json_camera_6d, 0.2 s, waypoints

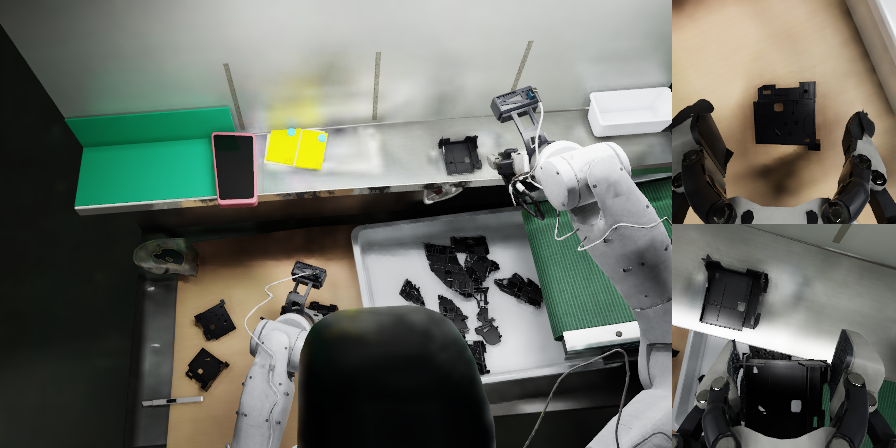R 316 -129 1059, -14 -26 95, 94 -33 5, 79. L -43 190 1315, 24 -14 96, 95 26 -19, 101. Camera 1315, -2 -47 -88
{"right": {"position": [0.316, -0.129, 1.059], "rotation": [-0.296, -0.909, -0.293, 0.944, -0.325, 0.054], "gripper": 0.079}, "left": {"position": [-0.043, 0.190, 1.315], "rotation": [0.219, -0.956, -0.193, 0.947, 0.256, -0.195], "gripper": 0.101}}

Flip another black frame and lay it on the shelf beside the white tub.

{"right": {"position": [0.331, -0.177, 1.090], "rotation": [-0.192, -0.941, -0.278, 0.980, -0.196, -0.014], "gripper": 0.038}, "left": {"position": [-0.041, 0.190, 1.315], "rotation": [0.219, -0.956, -0.196, 0.947, 0.257, -0.195], "gripper": 0.100}}
